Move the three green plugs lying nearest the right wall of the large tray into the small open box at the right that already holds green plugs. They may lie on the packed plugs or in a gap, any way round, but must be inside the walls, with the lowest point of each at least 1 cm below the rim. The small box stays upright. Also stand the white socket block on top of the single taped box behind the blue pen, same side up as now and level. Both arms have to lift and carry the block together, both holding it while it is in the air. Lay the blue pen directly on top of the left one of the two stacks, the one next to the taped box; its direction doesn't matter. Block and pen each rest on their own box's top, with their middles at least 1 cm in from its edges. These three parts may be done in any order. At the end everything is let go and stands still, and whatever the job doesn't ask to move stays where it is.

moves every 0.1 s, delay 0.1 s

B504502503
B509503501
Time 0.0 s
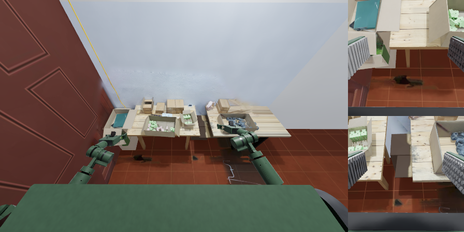C548 R599684391500568573600503498087e606637253 L386697377497567574600503501087e384640238 E500548

B514505501
B517506501
B518507500
B518507500
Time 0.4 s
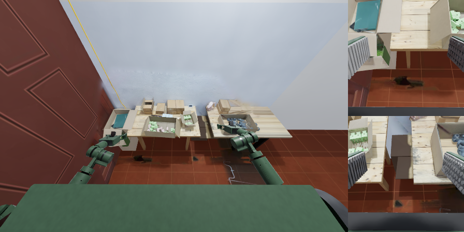C548 R602685395499568573600503499087e611638256 L389698378496567574600503502087e389641238 E500548

B518507500
B518507500
B518507500
B518507500
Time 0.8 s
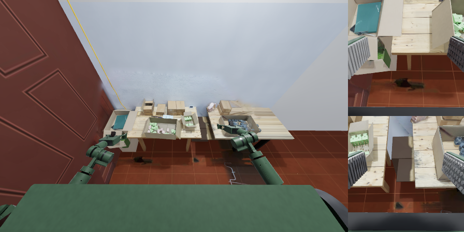C548 R604686391500568573600503497087e610639252 L390699377498567574600503500087e387642238 E500548

B518508500
B518508500
B518507500
B518507500
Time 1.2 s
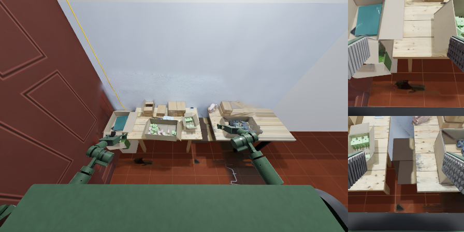C549 R601684387500568573600503497087e608637248 L388697374498567574600503500087e385640235 E500548

B518507500
B518507500
B518507500
B518507500
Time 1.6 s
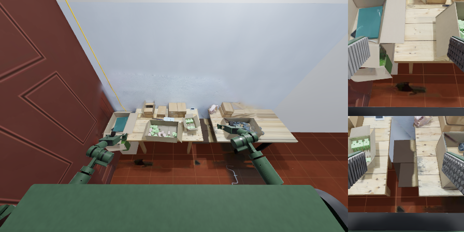C549 R604687390500568573600503497087e610641251 L391701377498567574600503500087e388644238 E500548

B517507500
B517507500
B517507500
B518507500
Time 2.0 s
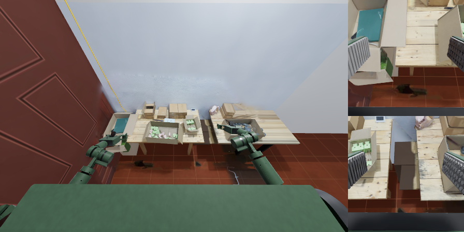C548 R602685394499568573600503499087e611638256 L389698378496567574600503502087e388641239 E500548

B518507500
B518507500
B518508500
B518508500
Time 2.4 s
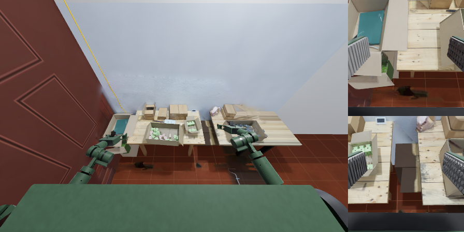C548 R603683393499568573600503498087e611637254 L390697378497567574600503501087e389639238 E500548

B518508500
B518507500
B518507500
B518507500
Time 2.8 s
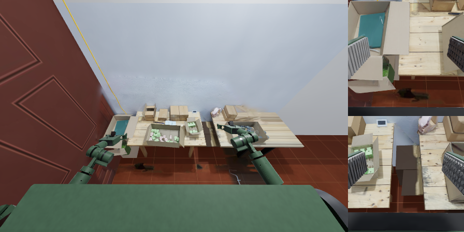C548 R603682392499568573600503498087e610635253 L390695377497567574600503501087e388638238 E500548

B518507500
B518507500
B518507500
B518507500
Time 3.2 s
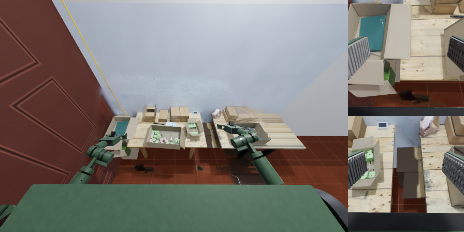C549 R603689388499568573600503498087e611642250 L390702373497567574600503501087e388645234 E500548

B518507500
B518507500
B518507500
B518507500
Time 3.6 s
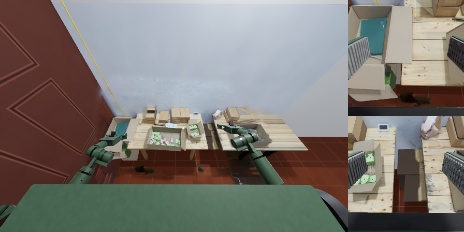C549 R601681393499568573600503498087e609634254 L388694378497567574600503501087e386637238 E500548

B517507500
B517507500
B517507500
B518507500
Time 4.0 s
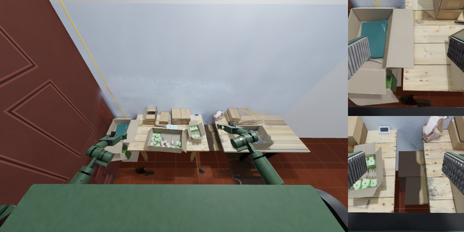C549 R602687392499568573600503498087e610640253 L389700376497567574600503501087e387643237 E500548

B518507500
B518507500
B518508500
B518508500
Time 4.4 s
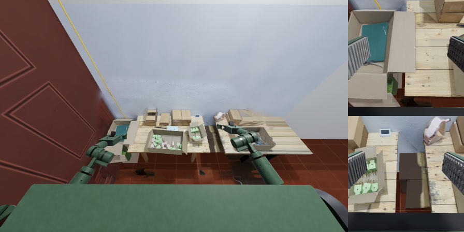C548 R604687390499568573600503498087e611641251 L390700374497567574600503501087e389643235 E500548

B518508500
B518507500
B518507500
B518507500
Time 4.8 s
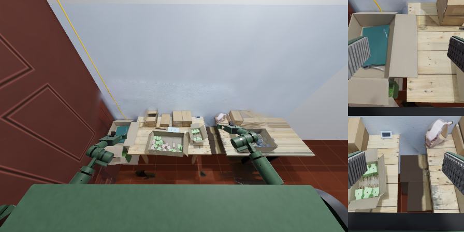C549 R602688388500568573600503498087e609641250 L389701374497567574600503501087e386644235 E500548

B518507500
B518507500
B518507500
B518507500
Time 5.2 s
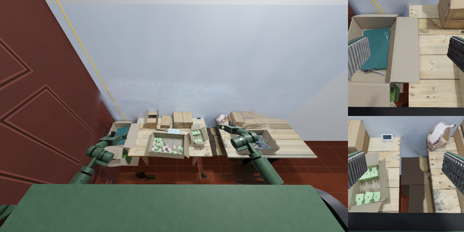C548 R602689386499568573600503498087e610642247 L389702370497567574600503501087e388645231 E500548

B518507500
B518507500
B518507500
B518507500
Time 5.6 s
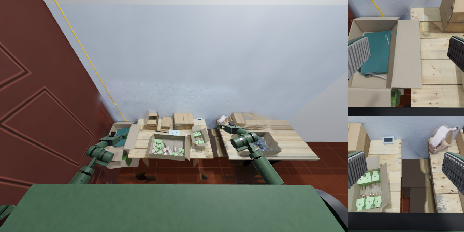C548 R603685390499568573600503498087e611638251 L390698375497567574600503501087e388641236 E500548

B518507500
B518507500
B518507500
B517507500
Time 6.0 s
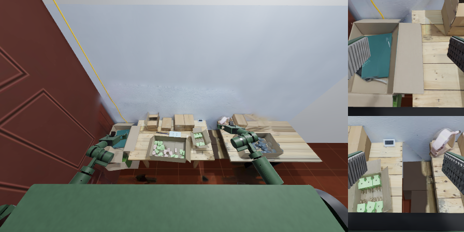C549 R603690394500568573600503498087e610644255 L390703380497567574600503501087e388646241 E500548

B517507500
B517508500
B518508500
B518508500
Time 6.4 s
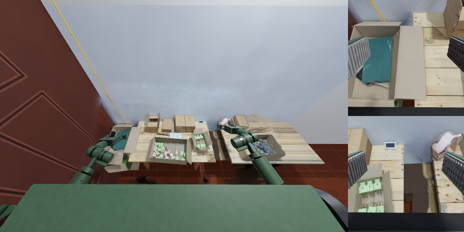C548 R602685392499568573600503499087e610639253 L389699376497567574600503502087e388641236 E500548

B518507500
B518507500
B518507500
B518507500
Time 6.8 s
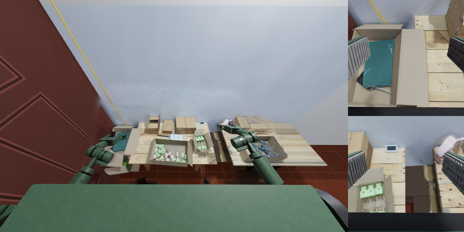C548 R602684394500568573600503498087e609638255 L389698380497567574600503501087e386640241 E500548

B518507500
B518507500
B518507500
B518507501
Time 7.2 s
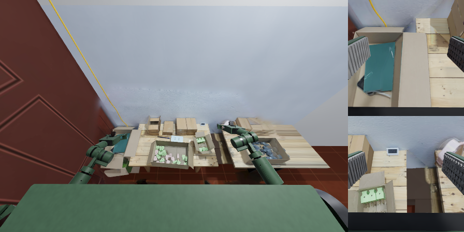C548 R603683388500568573600503497087e610636249 L389696374497567574600503501087e387639235 E500548

B518507500
B518507500
B518507500
B518507500
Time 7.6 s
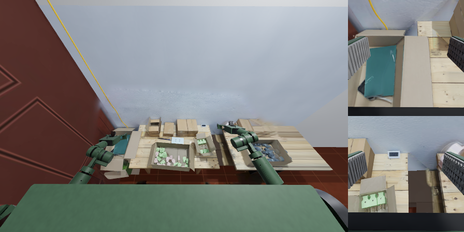C549 R602686390499568573600503499087e610640252 L389699374497567574600503502087e388642235 E500548

B518507500
B518507500
B518507500
B517507500
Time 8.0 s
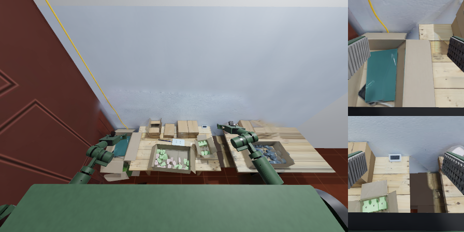C548 R601685390501568573600503496087e607639251 L388699379498567574600503499087e384641239 E500548

B517507500
B517507500
B518507500
B518508500
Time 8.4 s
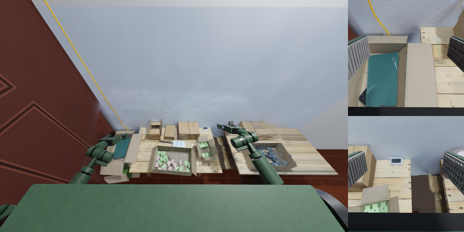C549 R604688390499568573600503499087e612641252 L390701374497567574600503502087e389644235 E500548

B518508500
B518508500
B518507500
B518507500
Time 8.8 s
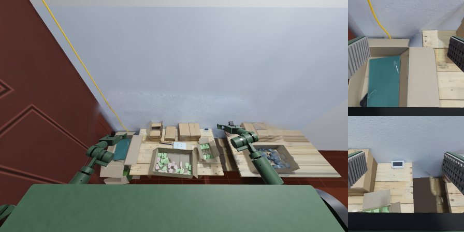C548 R603685393499568573600503498087e610639255 L389699378497567574600503501087e388641239 E500548

B518507500
B518507500
B518507500
B518507500
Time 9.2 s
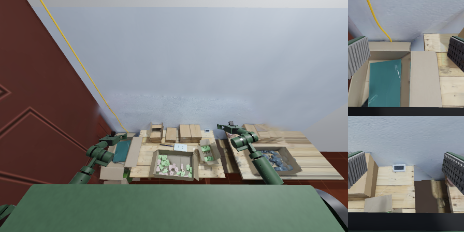C549 R602686390500568573600503497087e608639251 L388699377498567574600503500087e385642238 E500548

B518507500
B513506500
B508504500
hold
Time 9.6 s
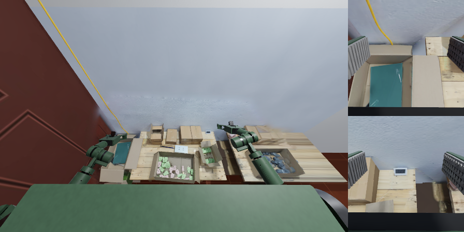C548 R605684393499568573600503499087e613637254 L391697376497567574600503502087e391640237 E500548

hold
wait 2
R494499493499501500500 L506497496499503501500
R488499487497502500500 L512495493498506502500
R480499480496503501500e503500495 L517493489497509502495
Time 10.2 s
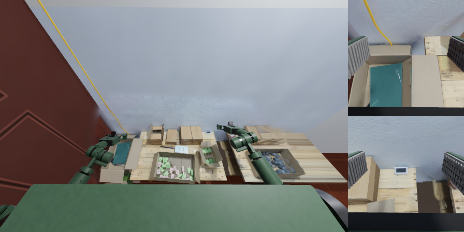C548 R603684390500569572600503497087e612638253 L393696375498568573600504499087e389640237 E500548

R476499475495503501500e504500494 L520491486496511503495
R469499465493504501500 L529487481494515504493
R460498458492506502500 L537484476492519505500
R455498455491506502500 L542481474492522506494
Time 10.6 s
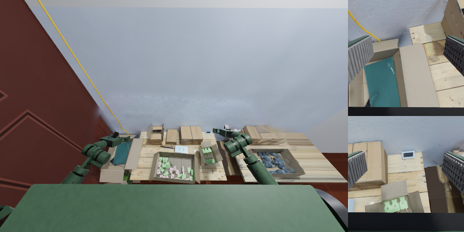C548 R589684374504577564599504489087e606638249 L407691366511576565596509474080e379638239 E500548

R455498454491506502500 L544479473492523506495
R455497454492506502500 L543479473492522506493
R454497453491506502500 L544479473492523506500
R454498453491506502500 L544479473492523506493
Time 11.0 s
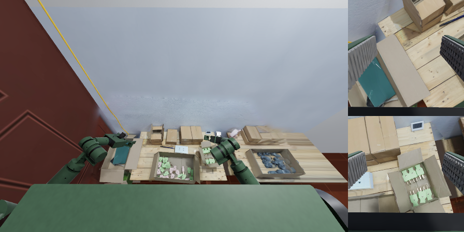C548 R573683356508584553598504480087e592638244 L424684355522584550583511445074e373635249 E500548

R456498455491506502500 L543479474492522506495
R456498454491506502500 L544478475492523506493
R455497454491506502500 L544478475493523505500
R455498453491506502500 L542479475493522505494
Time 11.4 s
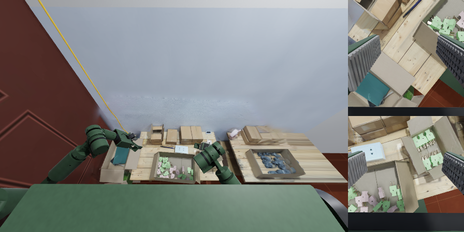C548 R554683335510591540595502470087e576634239 L443676342528592529557508418066e375630267 E500548

R457498456491506502500e479490496 L539480477493520505500
R465498463492505502500e487493502 L532483482494516504500
R474497473495503501500 L525487487496512503500
R480499479496503501500 L518491490497509502500
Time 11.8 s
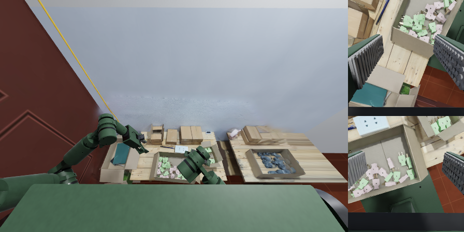C548 R538682318511596527592501462087e567630237 L458669332527596511532502405061e385625282 E500548

R484499483497502501500e498498505 L515493492498508502500
R492499492e504502507 L507496496499504501500
L501498500
L500500500
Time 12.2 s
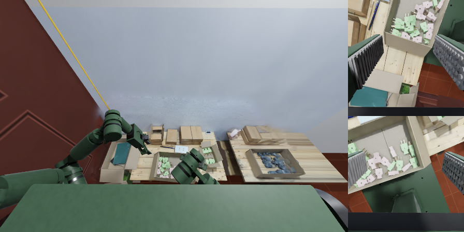C548 R533682312510597524591500460087e565630238 L463666330525597506524500403061e390623287 E500548

hold
R500507500e499506501 L500507500e500507500
R500514500e499513501 L500514500e500514500
R500518500e499517501 L500518500e500518500
R500518500e499517501 L500518500e500518500
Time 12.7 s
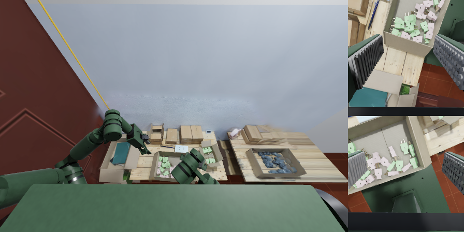C549 R531686308511597524591500459087e563634233 L461671326525597506523500403061e388627284 E500548

R500518500e499517501 L500517500e500518500
R500517500e499517501 L500517500e500517500
R500517500e499517501 L500518500e500517500
R500518500e499517501 L500518500e500518500
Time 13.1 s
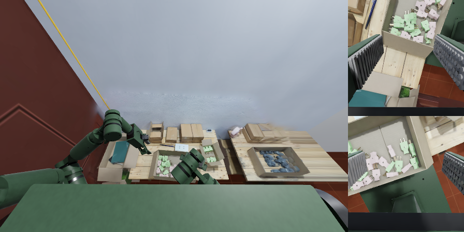C548 R529683313511597524591500458087e560631238 L459668332526597506522500402061e386624291 E500548

R500518500e499517501 L500518500e500518500
R500518500e499517501 L500518500e500518500
R500518500e500517501 L500517500e500517500
R500518500e500517501 L500517500e500517500
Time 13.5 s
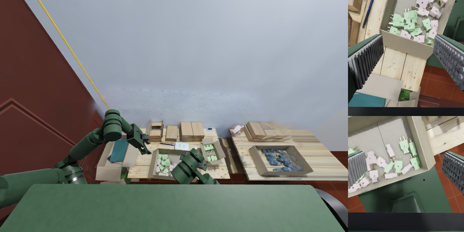C548 R532684311510597524591500459087e564632237 L462669329525597506524500403061e390625287 E500548

R500517500e499517501 L500518500e500518500
R500517500e499517501 L500518500e500518500
R500518500e499517501 L500518500e500518500
R500518500e499517501 L500518500e500518500
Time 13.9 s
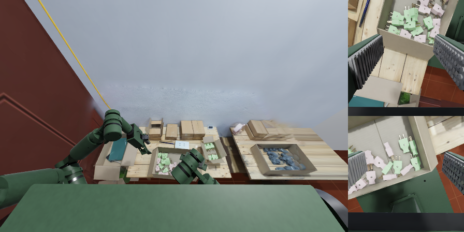C548 R531683313511597524591500459087e563631239 L461668331525597506523500403061e388624289 E500548

R500517500e499517502 L500518500e500518500
R500517500e499517502 L500517500e500518500
R500518500e499517501 L500517500e500517500
R500518500e499517501 L500518500e500517500
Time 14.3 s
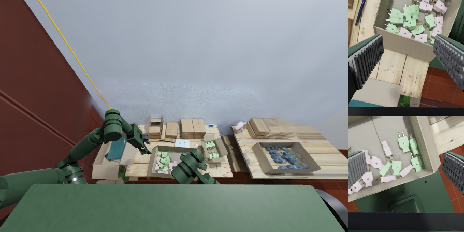C549 R532685309511597524591500459087e564633235 L462670327525597506524500403061e389626285 E500548

R500518500e499517502 L500518500e500518500
R500518500e499517502 L500518500e500518500
R500517500e499517501 L500518500e500517500
R500517500e499517501 L500517500e500517500
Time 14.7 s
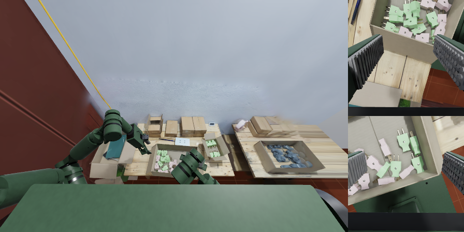C549 R528687311510597524592500460087e561635237 L458672328525597506525500403061e386628285 E500548

R500518500e499517501 L500517500e500518500
R500518500e499517501 L500518500e500518500
R500512500e499511502 L500512500e500512500
R500505500e499505502 L500505500e500505500
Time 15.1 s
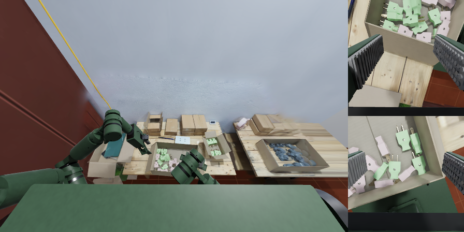C549 R531685316510597524591500460087e564632242 L461670334525597506524500403061e389625291 E500548

R500502500e499503502 L500502500e500503501
R500503501e498503502 L500503500e500504501
R500503501e498504501 L500503500e500504501
R500503500e498505501 L500503500e500505502
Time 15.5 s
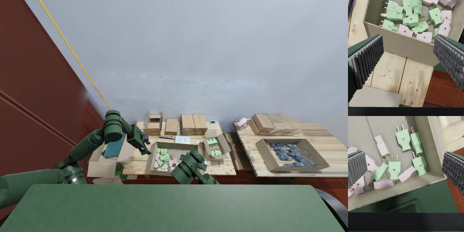C548 R527684312510597524592500460087e560631238 L457669329525597506524500403061e385624286 E500548

R500503500e497506501 L500503500e500505503
R500503500e497507501 L500503500e500506503
R500504500e499505501 L500504501e500505501
R500502500e499503501 L500503500e500503500
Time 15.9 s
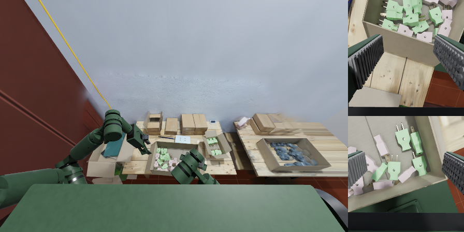C548 R527683312510597524592500460087e560631238 L457668329525597506524500403061e385624286 E500548

R500502500e499503501 L500503500e500503501
R500503500e498504501 L500502500e500504501
R500503500e498505501 L500502500e500505502
R500503500e498506502 L500503500e500505502
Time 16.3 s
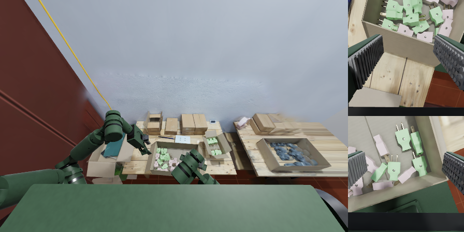C548 R527684312510597524592500460087e560631238 L457669329525597506524500403061e385624286 E500548

R500502500e497506502 L500503500e500505503
R499502500e498503501 L500502501e500503501
Re499501501 Le500501500
Re499501501 Le500501500
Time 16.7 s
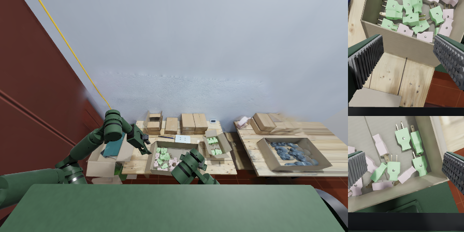C548 R530685312511597524591500459087e562632237 L460669330525597506523500403061e388625287 E500548

Re499501501 Le499501500
Re499501501 Le499501500
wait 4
R500501501500504500500
R501501502499507501500
R501501505498513503500e499499515
R500502507498520504500e499499520
R501502511498526504495
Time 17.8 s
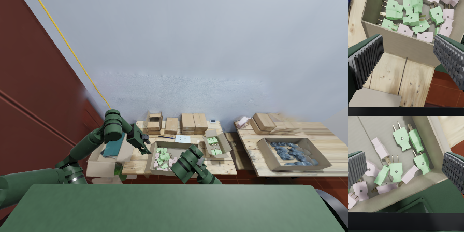C548 R530685313511597520583502444087e561631241 L460669330525597506523500403061e388625287 E500548

R500502512497532506495
R500502512496534507493
R500502512496533506500e499495526
R500504512497533506500e505498526
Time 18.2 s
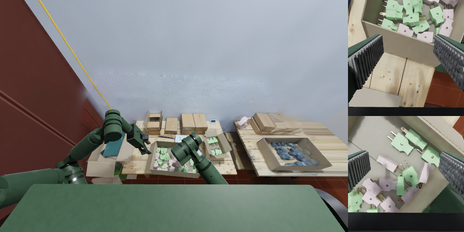C548 R531686317510599509546504411080e556627248 L460669330525597506523500403061e388625287 E500548

R502506514497534506500
R502514512497534507495
R503521512497532506495
R504529506498518503500e518509510
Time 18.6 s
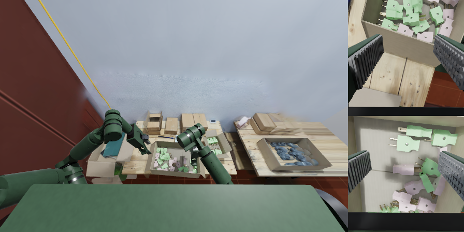C548 R532692323502600500488501401076e558627256 L460669330525597506523500403061e388625287 E500548

R504535502499505501500e524514505
R507528500
R503515499
R501507499
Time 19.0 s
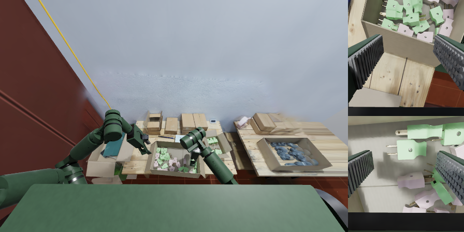C548 R533703324501600500484500401075e563629258 L460669330525597506523500403061e388625287 E500548

R501502499e506503502
Re506503502
hold
hold
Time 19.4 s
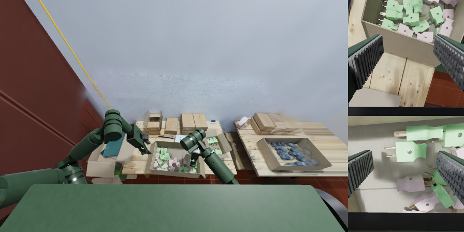C548 R533704324501600499484500401075e565630258 L460669330525597506523500403061e388625287 E500548

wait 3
R500505500
R500510500
R500516499
R500520499500500501500e513506501
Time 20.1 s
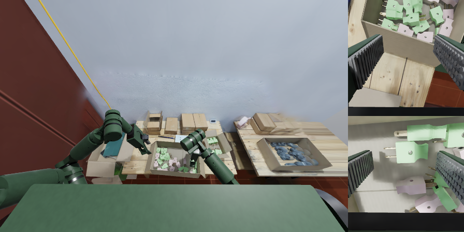C548 R533707324500600500484500401075e565631258 L460669330525597506523500403061e388625287 E500548

R501515499e514506503
R503510500
R501505500500500500495
R500501500500500500495
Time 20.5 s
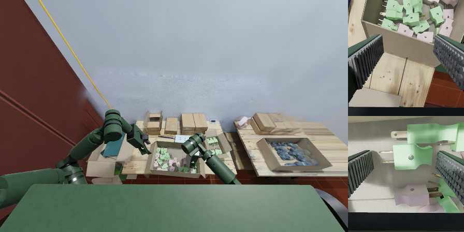C548 R533712324500600500484500401074e569632258 L460669330525597506523500403061e388625287 E500548

R500501500500500500495
R500501500500500500493e505502503
R500500500500500500493e505502503
R501500500500500499493
